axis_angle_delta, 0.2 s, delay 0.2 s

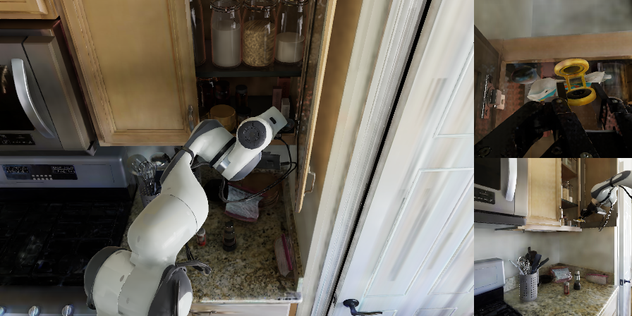R 716 -296 590, 81 -11 -58, 13 99 -1, 31. Camera -247 -249 1290, 77 3 -64, 4 -100 0

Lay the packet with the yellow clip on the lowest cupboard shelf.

position: 0.5 0.6 0.8; rotation: 0.22 -0.19 0.96 2.1; gripper: 0.0
